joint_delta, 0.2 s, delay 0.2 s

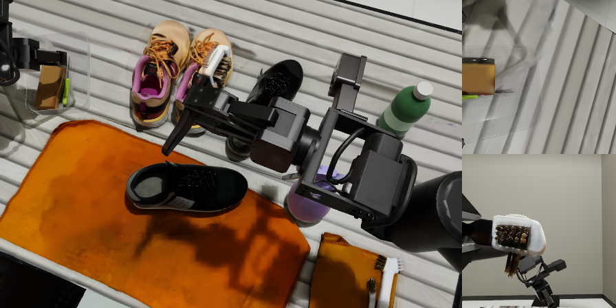R joints -52 -41 64 -117 -154 20 -8, 356 121 389, 6 100 2, 0 2 -100, 25. L joints -22 54 -2 -78 78 70 29, 471 534 92, 40 13 -91, 32 -95 0, 106. Camera 163 16 826, 32 11 -94, 33 -94 0

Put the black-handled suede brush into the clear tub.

R502503497502502500500475 L507501504492503497497501
